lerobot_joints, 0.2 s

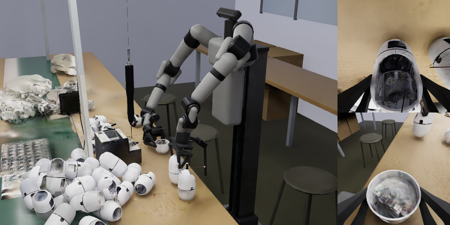R joints -29 33 -67 -66 27 -35 -57, 338 11 46, -23 93 -30, 97 24 -1, 69. L joints -81 51 -113 -80 -64 -27 -10, 379 322 101, 20 1 -98, 1 100 2, 67. Camera 930 1692 857, -33 -88 -34, -94 35 0
{"right_j1.pos": -28.9, "right_j2.pos": 33.1, "right_j3.pos": -67.0, "right_j4.pos": -66.3, "right_j5.pos": 27.3, "right_j6.pos": -35.5, "right_j7.pos": -56.9, "right_grip.pos": 77, "left_j1.pos": -80.7, "left_j2.pos": 51.2, "left_j3.pos": -112.6, "left_j4.pos": -79.6, "left_j5.pos": -63.8, "left_j6.pos": -26.7, "left_j7.pos": -10.4, "left_grip.pos": 75}

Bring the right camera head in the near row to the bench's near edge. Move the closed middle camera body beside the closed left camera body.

{"right_j1.pos": -28.3, "right_j2.pos": 32.3, "right_j3.pos": -66.2, "right_j4.pos": -65.1, "right_j5.pos": 26.8, "right_j6.pos": -36.3, "right_j7.pos": -57.8, "right_grip.pos": 65, "left_j1.pos": -79.8, "left_j2.pos": 50.9, "left_j3.pos": -112.3, "left_j4.pos": -78.9, "left_j5.pos": -64.3, "left_j6.pos": -25.5, "left_j7.pos": -9.9, "left_grip.pos": 63}
